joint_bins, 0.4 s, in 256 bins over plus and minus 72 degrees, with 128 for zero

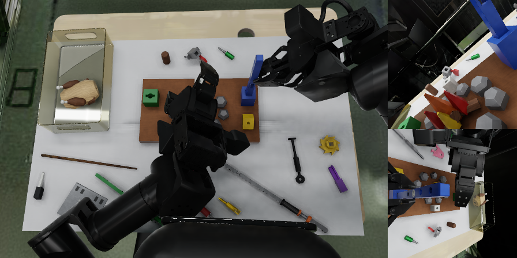R joints -33 -38 31 -108 -10 44 79, 450 -91 156, -5 75 -66, 100 2 -5, 14. L joints -10 21 -52 -118 -125 19 -77, 471 67 128, 91 14 -39, -38 66 -65, 105. Camera 137 8 821, 29 6 -96, 1 -100 -6

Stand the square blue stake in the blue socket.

127 127 129 130 128 124 131 0 128 128 128 128 128 128 128 255
